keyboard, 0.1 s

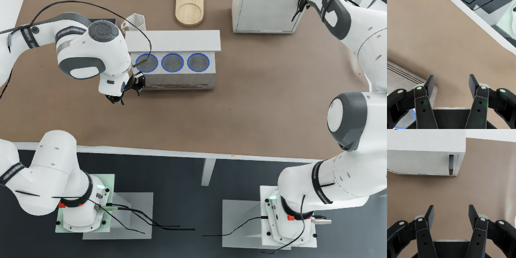R 447 809 800, 0 94 33, 100 -1 3, 60. L -214 922 486, 0 100 0, -84 0 -54, 60. Camera 1094, 1 93 37, 100 -1 0

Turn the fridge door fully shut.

esc
